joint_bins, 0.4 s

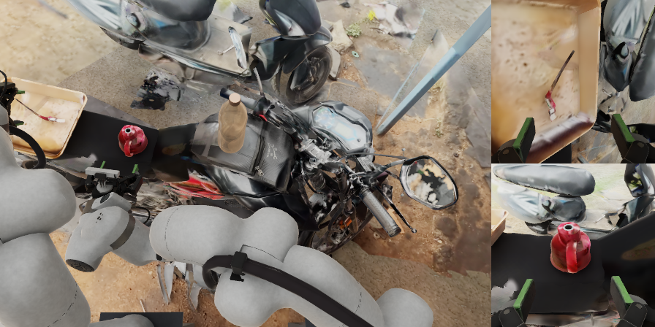R joints 54 54 18 -77 -97 111 130, 493 354 947, 93 -4 -38, -7 -99 -7, 91. L joints 10 29 26 -103 -68 145 6, 661 663 1006, 62 -5 -78, 76 -19 61, 90. Camera 72 1 1928, 40 -3 -92, -1 -100 2

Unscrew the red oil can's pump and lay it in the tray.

128 128 128 128 128 128 128 255 126 123 131 126 132 127 125 255
